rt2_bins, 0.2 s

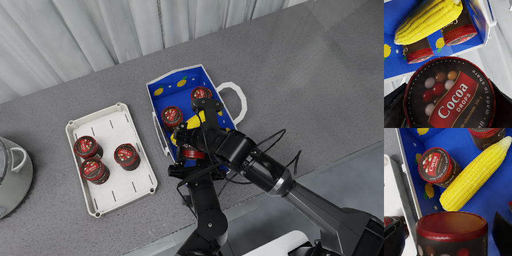R 410 -110 166, 60 13 -79, -32 -86 -38, 78. L 372 -90 146, 90 -18 -39, 34 86 38, 64. Camera 162 -7 793, 39 -15 -91, -39 -92 -1

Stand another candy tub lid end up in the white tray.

0 124 127 128 127 131 128 50 128 128 131 127 126 127 119
